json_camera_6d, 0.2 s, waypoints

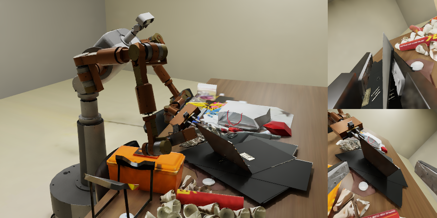R 101 106 1426, 56 -12 82, 76 -32 -57, 84. L 171 76 1761, 52 29 -80, -69 69 -20, 20. Base. Camera 902, 0 -94 -34
{"right": {"position": [0.101, 0.106, 1.426], "rotation": [-0.332, -0.939, 0.091, 0.759, -0.323, -0.565], "gripper": 0.084}, "left": {"position": [0.171, 0.076, 1.761], "rotation": [-0.498, -0.662, -0.561, -0.692, 0.693, -0.203], "gripper": 0.020}, "base": [0.000, 0.000, 0.000]}

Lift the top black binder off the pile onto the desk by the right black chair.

{"right": {"position": [0.101, 0.106, 1.426], "rotation": [-0.331, -0.939, 0.092, 0.759, -0.323, -0.566], "gripper": 0.084}, "left": {"position": [0.180, 0.068, 1.764], "rotation": [-0.454, -0.704, -0.546, -0.722, 0.650, -0.237], "gripper": 0.020}, "base": [0.000, 0.000, -0.001]}
